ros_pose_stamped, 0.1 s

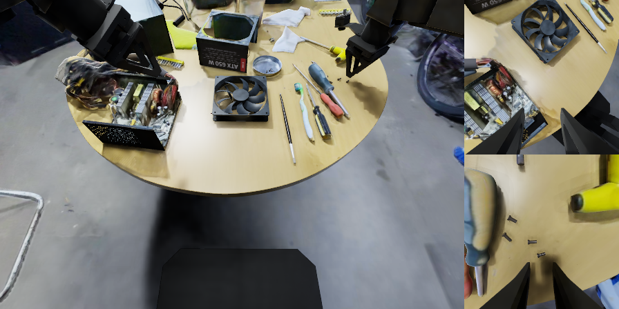R 688 -299 37, 0 0 -100, 57 -82 0, 25. L 522 169 178, 17 -45 -88, -68 -69 23, 39. Base. Camera 219 25 407, 50 0 -87, 0 -100 0
right_pose: {position: {x: 0.6881, y: -0.2987, z: 0.0372}, orientation: {x: 0.954, y: 0.301, z: 0.001, w: 0.000}}
right_gripper: {position: 0.0255}
left_pose: {position: {x: 0.5222, y: 0.1690, z: 0.1777}, orientation: {x: 0.905, y: -0.344, z: 0.164, w: 0.188}}
left_gripper: {position: 0.0388}
base: {forward: 0.0000, left: 0.0000, turn_left: 0.000}

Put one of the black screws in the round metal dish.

right_pose: {position: {x: 0.6893, y: -0.2985, z: 0.0369}, orientation: {x: 0.954, y: 0.301, z: 0.004, w: 0.000}}
right_gripper: {position: 0.0266}
left_pose: {position: {x: 0.5222, y: 0.1688, z: 0.1777}, orientation: {x: 0.905, y: -0.344, z: 0.164, w: 0.188}}
left_gripper: {position: 0.0403}
